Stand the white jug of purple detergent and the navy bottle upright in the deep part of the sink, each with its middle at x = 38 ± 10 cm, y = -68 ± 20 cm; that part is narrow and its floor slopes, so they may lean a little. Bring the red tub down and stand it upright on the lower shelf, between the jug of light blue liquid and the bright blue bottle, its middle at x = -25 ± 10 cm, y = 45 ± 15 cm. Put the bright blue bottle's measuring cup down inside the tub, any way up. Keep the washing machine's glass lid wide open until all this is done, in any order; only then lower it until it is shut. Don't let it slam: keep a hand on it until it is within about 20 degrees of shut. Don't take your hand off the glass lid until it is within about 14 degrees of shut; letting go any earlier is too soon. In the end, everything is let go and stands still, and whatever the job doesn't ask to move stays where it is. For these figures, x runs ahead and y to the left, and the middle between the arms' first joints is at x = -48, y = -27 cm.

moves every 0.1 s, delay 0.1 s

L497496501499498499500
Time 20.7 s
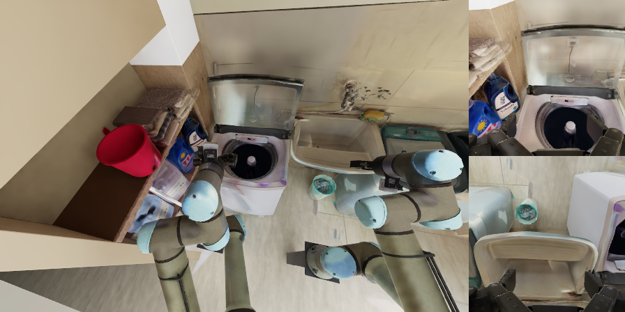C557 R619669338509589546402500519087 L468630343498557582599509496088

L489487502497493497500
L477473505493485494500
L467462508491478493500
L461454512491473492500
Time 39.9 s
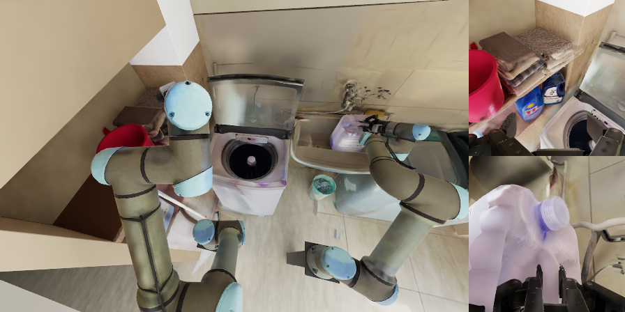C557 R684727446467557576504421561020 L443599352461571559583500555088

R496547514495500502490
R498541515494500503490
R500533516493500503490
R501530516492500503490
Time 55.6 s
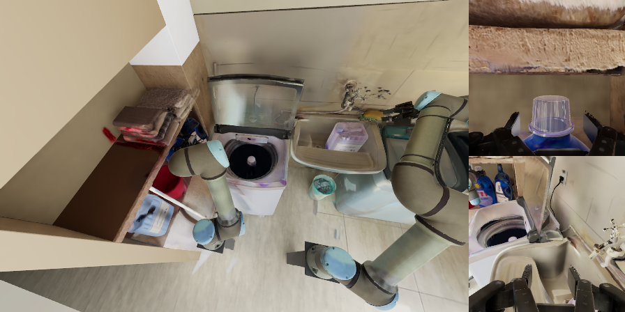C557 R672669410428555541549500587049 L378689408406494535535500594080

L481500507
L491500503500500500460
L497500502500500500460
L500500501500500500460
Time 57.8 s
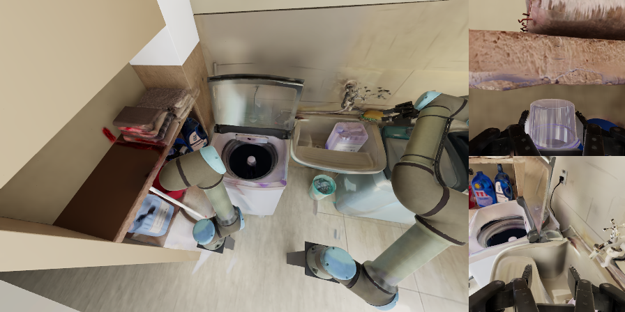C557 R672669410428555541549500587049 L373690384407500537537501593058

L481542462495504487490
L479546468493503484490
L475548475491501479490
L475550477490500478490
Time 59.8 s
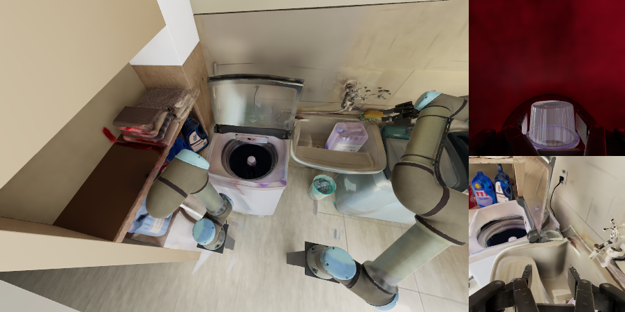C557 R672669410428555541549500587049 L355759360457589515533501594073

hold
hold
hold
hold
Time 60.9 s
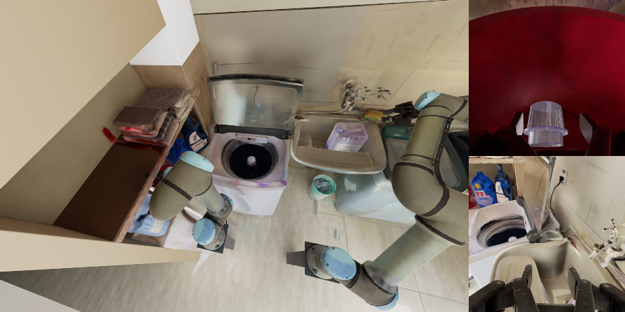C557 R672669410428555541549500587049 L353748361444580520533500594073

L502447503507500519500
L512444506508501521500
L519444507509502523500
L532447511510505523500
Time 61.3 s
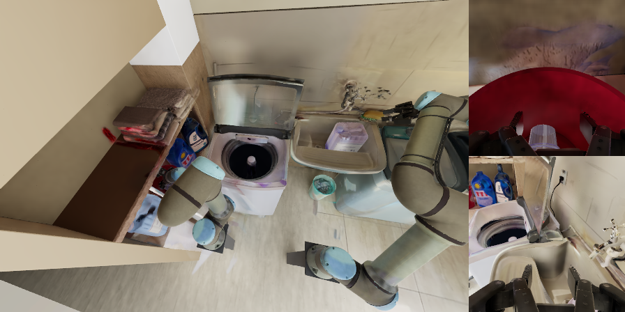C557 R672669410428555541549500587049 L356728363425560527534500594073

L538450513510507522500
L548458520508516517500
L554464525507522512500
L560469531506528508500
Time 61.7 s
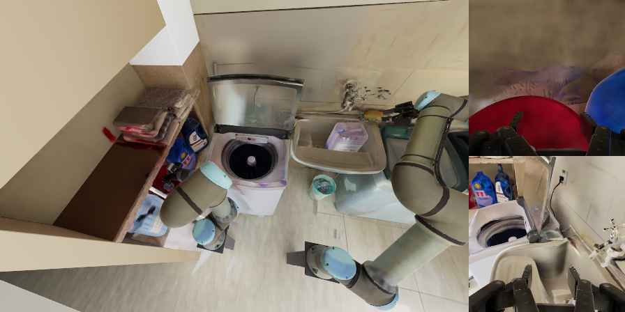C557 R672669410428555541549500587049 L372712370420538547550500586073

L561470533506529507500
L556472540506527508500
L551472546508525508500
L542475556509519508500
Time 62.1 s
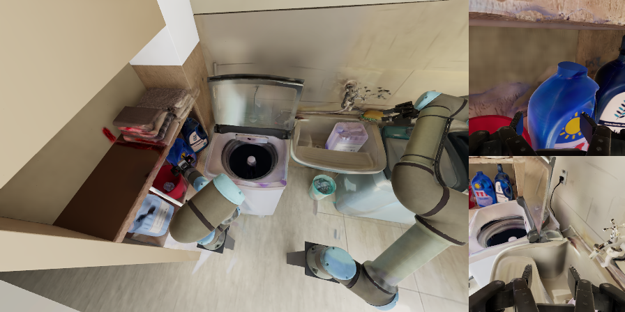C557 R672669410428555541549500587049 L392701385438526574577499564073

L535475560510516507500
L525479565510511507500
L519480564510509506500
L510484565507506504500
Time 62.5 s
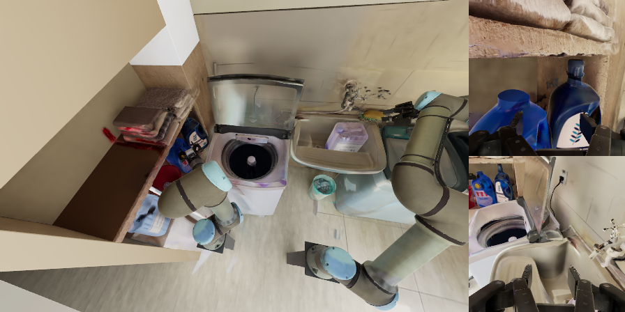C557 R672669410428555541549500587049 L402693407450511586586500550073

L504486563505504503500
L498491555503502502500
L497494547
L496497533501500500500
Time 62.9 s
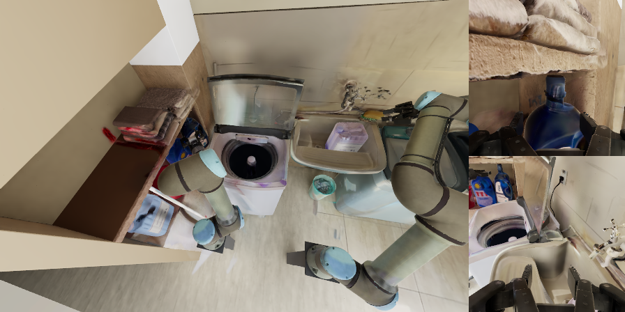C557 R672669410428555541549500587049 L403689428453505588588500547073

L497497524
L498499511
L500499505
hold
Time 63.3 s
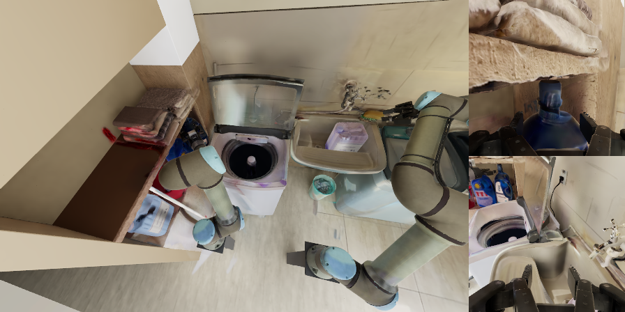C557 R672669410428555541549500587049 L402688434453504588588500547073

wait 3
L495501510
L490502520
L485502529
L484502530
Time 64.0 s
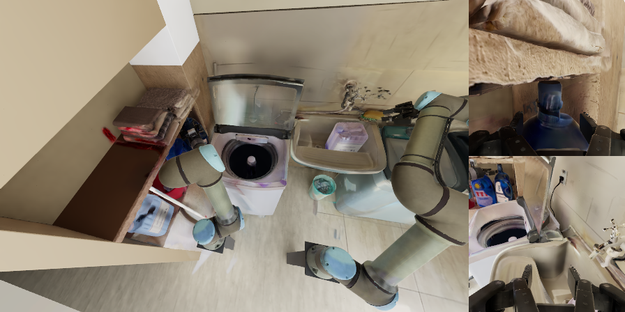C557 R672669410428555541549500587049 L399688440453504588588500547073

L484502530
L484503529500500501500
L487502523
L490502517
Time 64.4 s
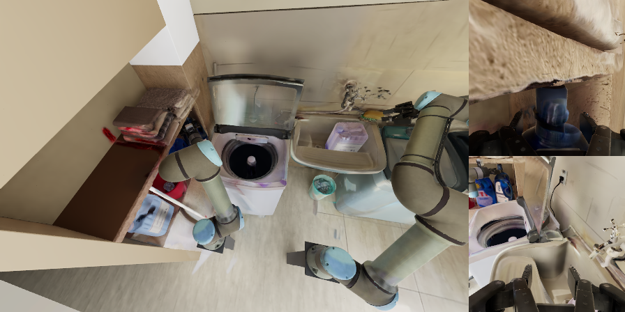C557 R672669410428555541549500587049 L393689450453504588588500547073

L496501508500500500460
L498501503500500500460
L500500500500500500460
L499500500500500500460
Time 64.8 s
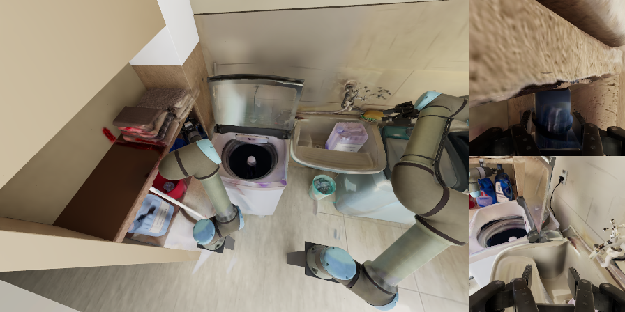C557 R672669410428555541549500587049 L392689452453504588588500547046

L500500500500500500460
L500500500500500500460
L500500500500500500460
hold
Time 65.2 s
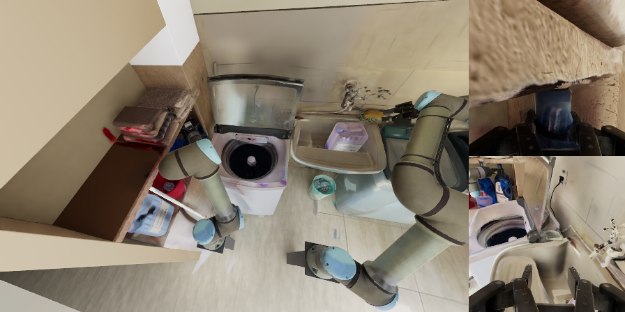C557 R672669410428555541549500587049 L392689452453504588588500547046

L504496499500496500490
L508493498500493500490
L517493495501484500490
L522494492501478500490
L528495490502475502490
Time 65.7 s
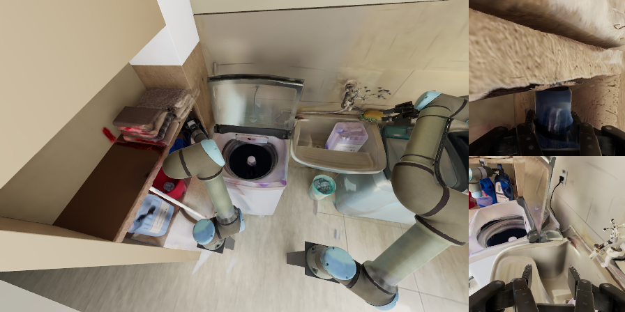C557 R672669410428555541549500587049 L397689451438504579579500562046

L527496489501477503490
L527496488501480504490
L527496488501482504490
L524497488500484504490
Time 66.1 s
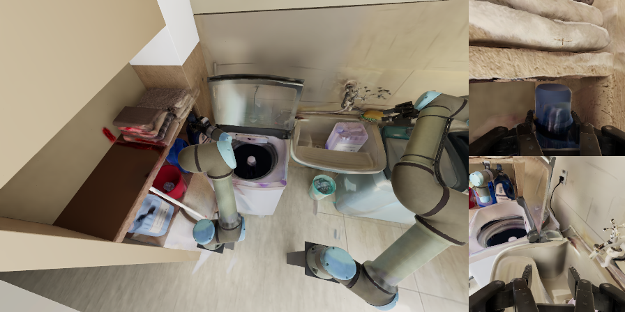C557 R672669410428555541549500587049 L407688447419501559559503581046

L523497490500485504490
L514485492501490502490
L507474495502495500490
L503460496503498499490
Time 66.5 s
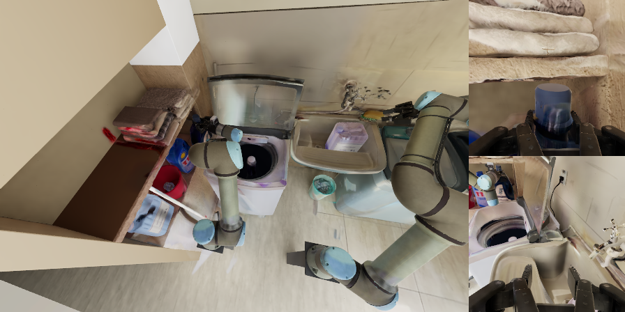C557 R672669410428555541549500587049 L412685444412499547547506588046

L504452495504498499490
L511450493503498499490
L515451491
L527455488501501497490
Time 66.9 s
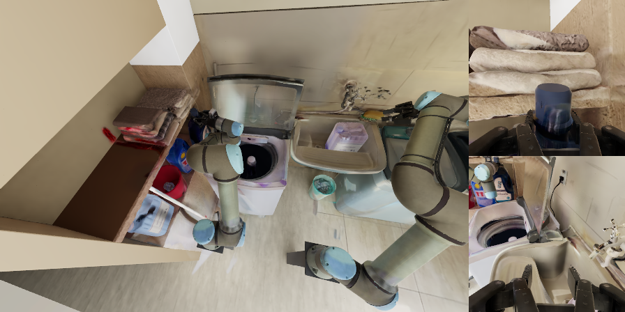C557 R672669410428555541549500587049 L416670442411499545545503589046

L533458485500502495490
L549467480497509491490
L558475477495515490490
L569485474493523488490
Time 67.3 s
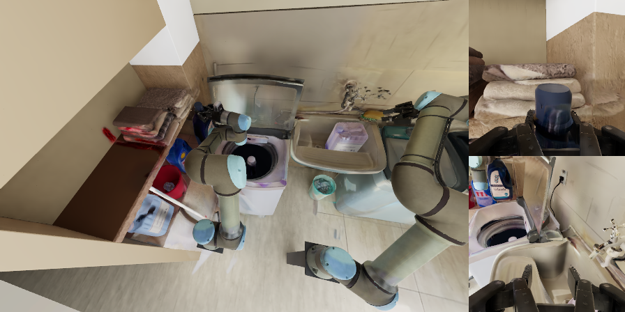C557 R672669410428555541549500587049 L432658437416509553554502584046

L572488473492526488490
L576491473491526489490
L577491474492525491490
L580493477494523494490
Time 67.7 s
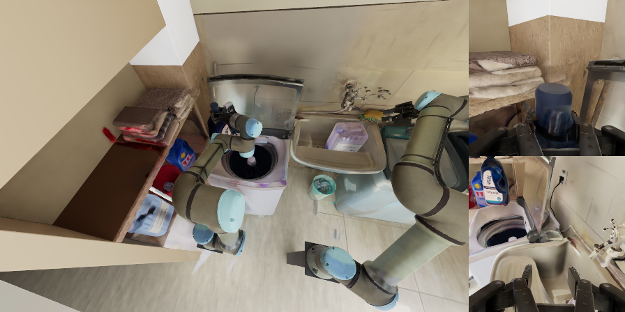C557 R672669410428555541549500587049 L459656428439527575578502563046

L581494478496521496490
L583494480497519498490
L584494481498519499490
L584492481499519499490
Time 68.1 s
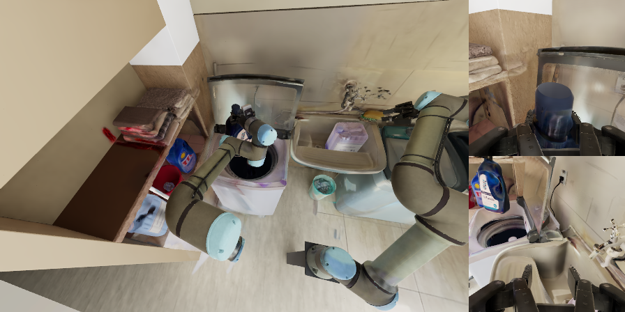C557 R672669410428555541549500587049 L490656421461533586592502540046

L585494482499519499490
L585494482498519499490
L585495482498519499490
L584494482498519499490
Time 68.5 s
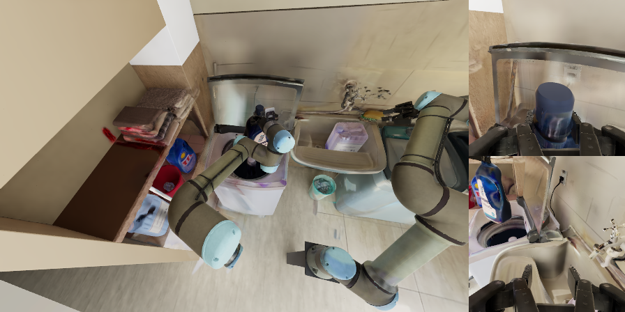C557 R672669410428555541549500587049 L521655415484536592599502517046

L584495482498519499490
L585494484498519499490
L585495485498519499490
L586495493498518499490
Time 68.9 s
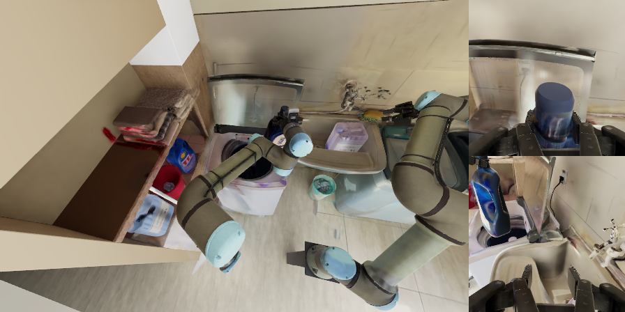C557 R672669410428555541549500587049 L552655410506539592600502492046

L586496499498518499490
L585497512499518499490
L583498519499518499490
L577499534500516499490
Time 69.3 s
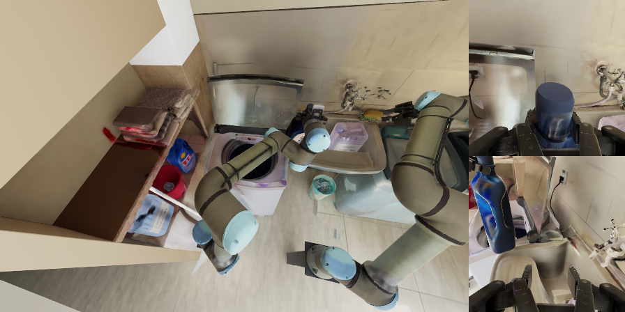C557 R672669410428555541549500587049 L584655413527542586595501469046

L573499542500515499490
L561500545501512500490
L553500542501511500490
L540499534501508500490
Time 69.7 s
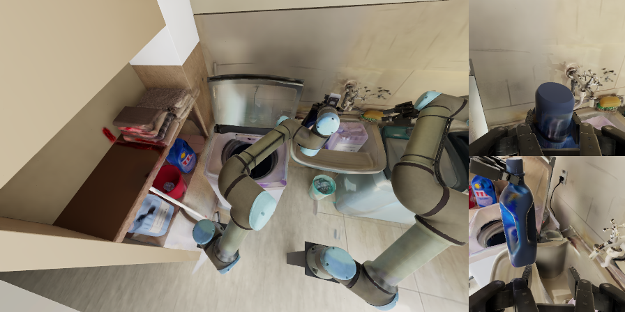C557 R672669410428555541549500587049 L608657428541543580589501454046

L534497529500507499490
L523496519500504499490
L516495514501503499490
L507495506
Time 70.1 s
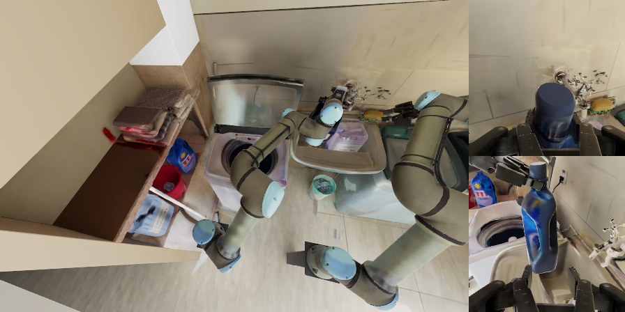C557 R672669410428555541549500587049 L618658436547543577585500448046

L502493503
L499493500
L499493500
L499493500
L499493500
L499494500
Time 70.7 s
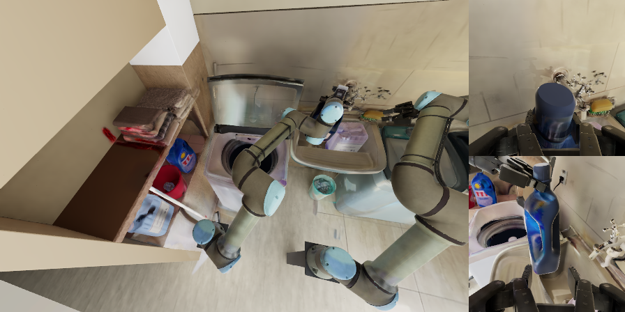C557 R672669410428555541549500587049 L619658437547543577585500447046

L499495500
L499496500
L500498500
hold
